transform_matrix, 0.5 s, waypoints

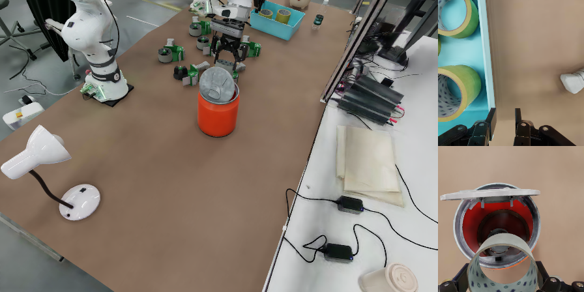R 532 -371 269, 1 -37 -93, -100 -2 0, 81. L 390 442 147, 0 -1 -100, -13 -99 1, 29. Camera 850 -1141 863, -22 54 -81, 89 45 6
right matrix: 0.021 -1.000 0.005 0.532 -0.929 -0.022 -0.369 -0.371 0.369 0.003 -0.929 0.269; gripper: 0.081
left matrix: 0.991 -0.130 0.002 0.390 -0.130 -0.991 -0.006 0.442 0.003 0.006 -1.000 0.147; gripper: 0.029

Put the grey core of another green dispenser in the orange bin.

right matrix: 0.021 -1.000 0.005 0.533 -0.929 -0.022 -0.369 -0.378 0.369 0.003 -0.930 0.267; gripper: 0.057
left matrix: 0.987 -0.159 0.003 0.425 -0.159 -0.987 -0.005 0.596 0.003 0.004 -1.000 0.150; gripper: 0.028
